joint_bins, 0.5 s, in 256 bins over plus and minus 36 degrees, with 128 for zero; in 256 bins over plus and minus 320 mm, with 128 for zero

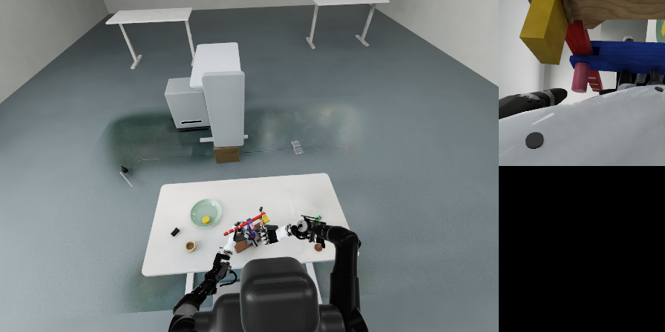R joints 93 -18 -47 71 79 25 -24, 419 -5 191, 34 92 20, 7 18 -98, 31, tips -27 116 186, -32 171 207, -38 125 157, -59 130 148, -79 136 140. L joints -19 0 -41 -58 55 19 -30, 455 35 148, 31 -91 28, 95 30 -7, 26, tips 10 117 196, 12 177 203, 23 127 151, 45 133 146, 66 138 140. Camera -45 34 1238, 65 -2 -76, -5 -100 -2

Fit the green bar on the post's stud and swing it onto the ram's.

128 126 127 130 126 129 128 98 128 128 128 128 128 128 128 128 128 128 128 128 128 128 128 127 124 128 137 127 125 121 75 128 128 128 128 128 128 128 128 128 128 128 128 128 128 128
